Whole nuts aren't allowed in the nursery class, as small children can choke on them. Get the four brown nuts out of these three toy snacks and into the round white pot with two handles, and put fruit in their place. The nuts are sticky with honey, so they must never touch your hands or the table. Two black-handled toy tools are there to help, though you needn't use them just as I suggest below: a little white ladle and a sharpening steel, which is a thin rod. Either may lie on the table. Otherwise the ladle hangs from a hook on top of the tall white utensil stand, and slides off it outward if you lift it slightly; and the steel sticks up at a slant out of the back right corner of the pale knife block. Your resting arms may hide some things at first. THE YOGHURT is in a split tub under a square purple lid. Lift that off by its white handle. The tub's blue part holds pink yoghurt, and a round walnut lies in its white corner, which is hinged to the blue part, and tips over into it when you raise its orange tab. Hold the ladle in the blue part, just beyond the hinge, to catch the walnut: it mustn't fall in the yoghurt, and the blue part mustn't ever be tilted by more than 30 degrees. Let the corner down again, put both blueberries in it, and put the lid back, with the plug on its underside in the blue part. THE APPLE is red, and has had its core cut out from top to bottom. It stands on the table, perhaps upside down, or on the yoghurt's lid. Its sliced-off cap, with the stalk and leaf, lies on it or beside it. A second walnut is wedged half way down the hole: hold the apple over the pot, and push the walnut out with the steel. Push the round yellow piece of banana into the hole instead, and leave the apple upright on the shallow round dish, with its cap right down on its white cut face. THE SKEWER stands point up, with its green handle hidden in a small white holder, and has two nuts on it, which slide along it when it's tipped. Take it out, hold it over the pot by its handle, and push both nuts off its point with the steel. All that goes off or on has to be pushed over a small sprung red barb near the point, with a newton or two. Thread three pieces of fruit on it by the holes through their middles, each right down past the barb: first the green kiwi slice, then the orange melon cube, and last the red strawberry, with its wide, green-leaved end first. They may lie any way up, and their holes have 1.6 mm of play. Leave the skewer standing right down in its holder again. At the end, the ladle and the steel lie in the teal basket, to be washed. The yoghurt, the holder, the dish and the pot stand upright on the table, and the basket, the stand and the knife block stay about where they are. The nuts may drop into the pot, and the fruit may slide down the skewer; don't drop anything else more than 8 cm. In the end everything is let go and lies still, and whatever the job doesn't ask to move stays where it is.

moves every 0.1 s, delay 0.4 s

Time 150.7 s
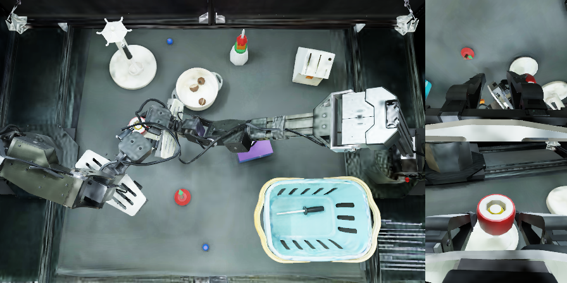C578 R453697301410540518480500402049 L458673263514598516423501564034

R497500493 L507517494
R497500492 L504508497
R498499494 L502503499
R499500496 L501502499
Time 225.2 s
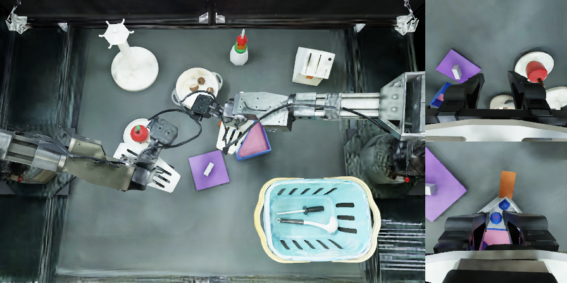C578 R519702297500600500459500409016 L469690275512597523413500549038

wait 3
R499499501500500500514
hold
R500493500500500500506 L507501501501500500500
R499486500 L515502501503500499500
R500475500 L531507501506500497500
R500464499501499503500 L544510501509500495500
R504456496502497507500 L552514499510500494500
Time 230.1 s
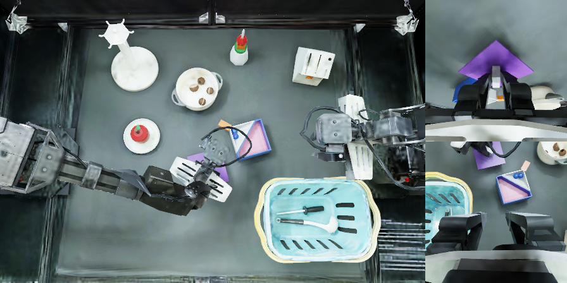C578 R554657280449586501501502400024 L501702275522587544413497550012

L545488537
L541496536
L531500530
L523500524
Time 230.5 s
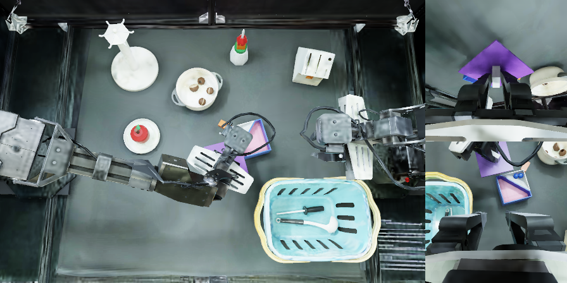C578 R554657280449586501501502400024 L513691281523587544413498550012

L516502516
L512503511
L508505508
L506505506
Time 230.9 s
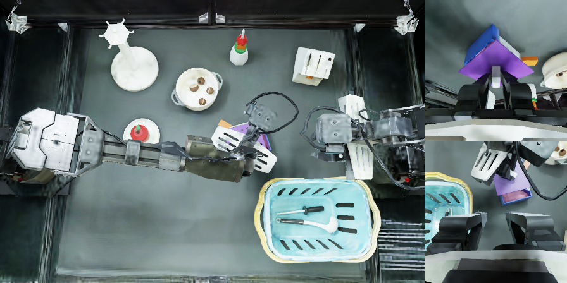C578 R554657280449586501501502400024 L525692292522587544413498548012

L505502506
L503501506
L502501506
L502499506
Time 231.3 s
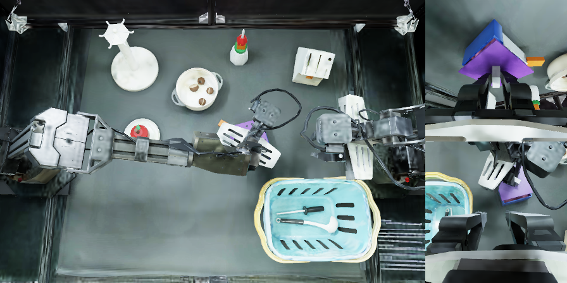C578 R554657280449586501501502400024 L527696294522587544413498549012

L502497506
L501497506
L501497507
L501497507
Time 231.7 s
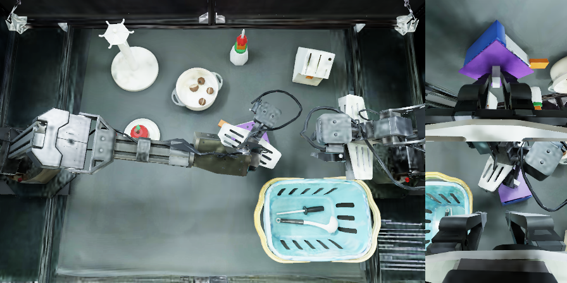C578 R554657280449586501501502400024 L528697294523587543413499549012

L501497505
L501497503
L501496501
L501497500
L501497500
L501497500
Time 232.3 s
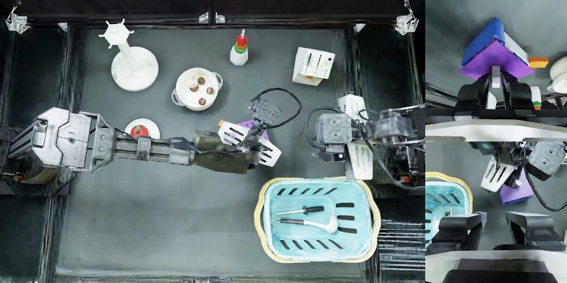C578 R554657280449586501501502400024 L528697296523587544412499548012

L501497500
L501498500
L500498500
L500498500
hold
L501498499
L500498500
L501498499
L500498500
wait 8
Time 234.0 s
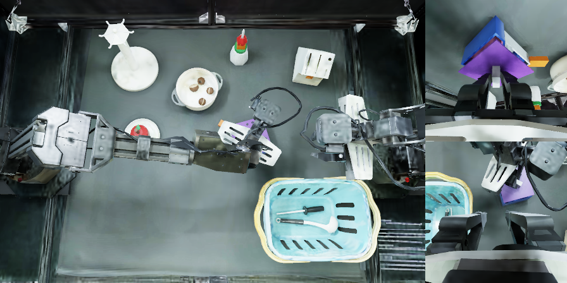C578 R554657280449586501501502400024 L528697296524587544412499548012

hold
L499502501
L499504501
L500506501
L500507501
L500507501
L499508501
L499508501
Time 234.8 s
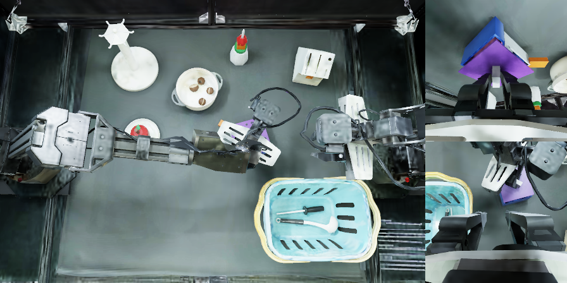C578 R554657280449586501501502400024 L528697296524587544412500548012

L500509501
L500510501
L500511500
L499511500
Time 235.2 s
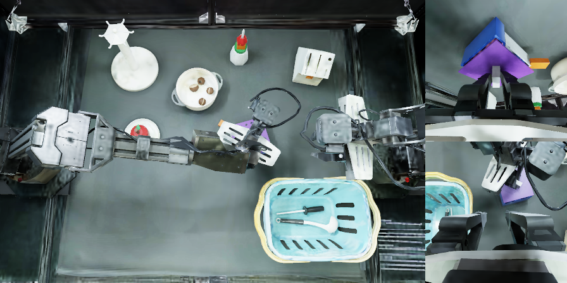C578 R554657280449586501501502400024 L528698296524586544412500548012

L499512501
L499513500
L499511501
L499511501
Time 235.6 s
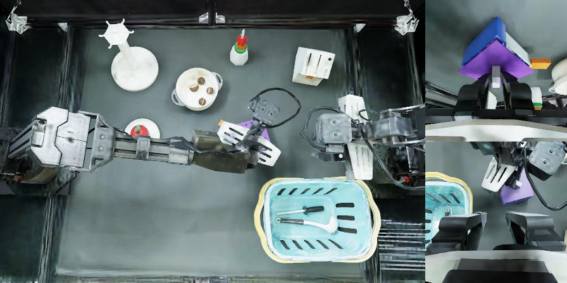C578 R554657280449586501501502400024 L529698296525586544412501548012

L499511501
L499510501
L500506501
L500503500
hold
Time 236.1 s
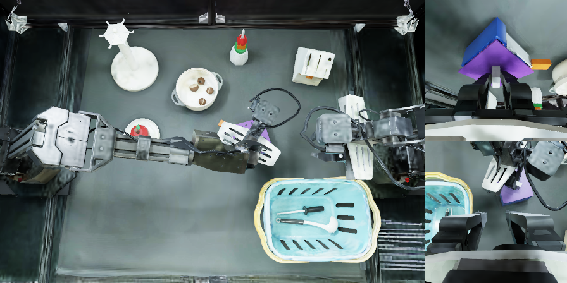C578 R554657280449586501501502400024 L528699296525586544412501548012

hold
hold
hold
L500500500500500500504
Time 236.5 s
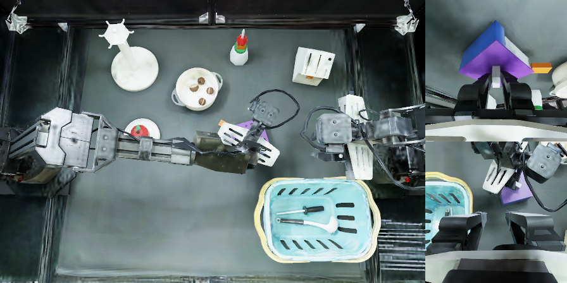C578 R554657280449586501501502400024 L528701296524587544412500548012

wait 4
L500500500500500500514
L500500499500500500506
L499495499500500500511
L499490498500500500505
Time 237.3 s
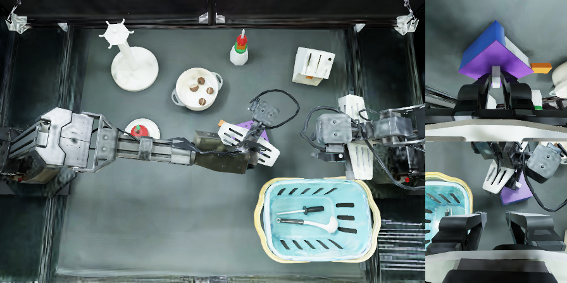C578 R554657280449586501501502400024 L528701296524587544412500548012

L498479496500500500506
L498469494
L497458493499502498500
L496451492499504497500
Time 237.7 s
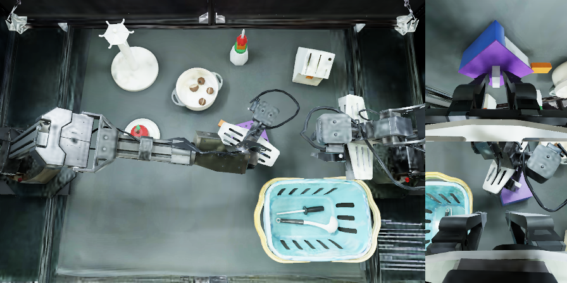C578 R554657280449586501501502400024 L528701296523587544412499548023

L487447491498508498500
L479447491497511499500
L467446491497515501500
L460446492497517501500
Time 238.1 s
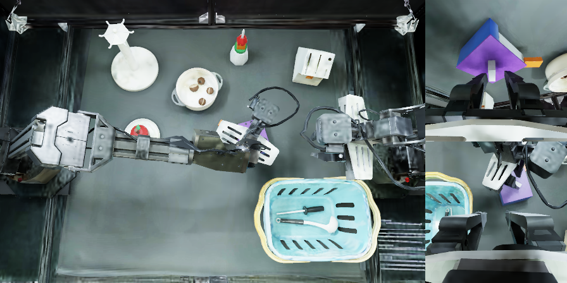C578 R554657280449586501501502400024 L526695296521587544412497548027

L453448493497519501500
L448451493497519501500
L444457495497519500500
L442462494497519500500
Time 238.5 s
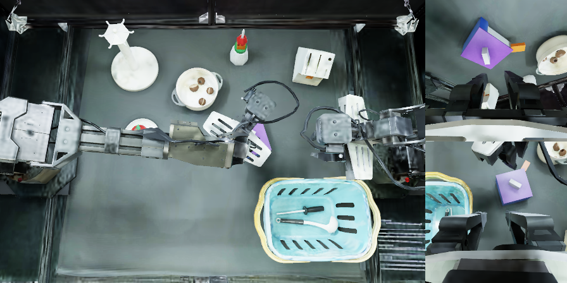C578 R554657280449586501501502400024 L518679293525589538420497560027

L439468493497520499500
L437475492498521499500
L436482491498521498500
L435487491499521498500
